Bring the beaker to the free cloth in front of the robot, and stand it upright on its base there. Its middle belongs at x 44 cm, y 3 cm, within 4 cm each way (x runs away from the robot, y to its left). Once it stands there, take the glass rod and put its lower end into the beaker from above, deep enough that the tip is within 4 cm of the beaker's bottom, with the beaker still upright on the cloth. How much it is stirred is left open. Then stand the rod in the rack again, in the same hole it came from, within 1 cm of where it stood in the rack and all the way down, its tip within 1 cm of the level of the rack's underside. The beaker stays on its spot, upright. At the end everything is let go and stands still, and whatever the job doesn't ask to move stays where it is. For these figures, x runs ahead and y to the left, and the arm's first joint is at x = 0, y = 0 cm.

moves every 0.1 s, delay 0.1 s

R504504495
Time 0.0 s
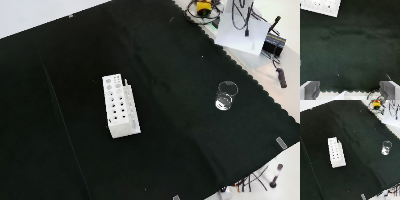C554 R519609454502600499457502590078e623523504

R507507489500498500500
R513513481500497500500
R515516477500497501500
R516518475500497501500
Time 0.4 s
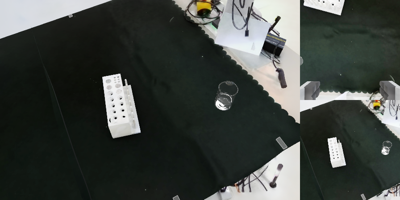C554 R524613448502600499453502588078e622523504

R516518475500497500500
R516517475500497500500
R515517475500497500500
R516517475500497501500
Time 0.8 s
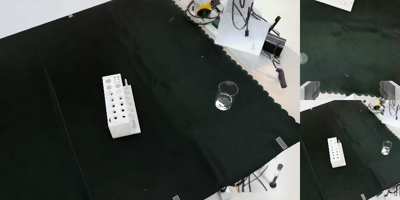C554 R530620439502600499449502586078e619522503

R516517475500497500500
R516517475500497500500
R516518475500497500500
R515517475499497501500
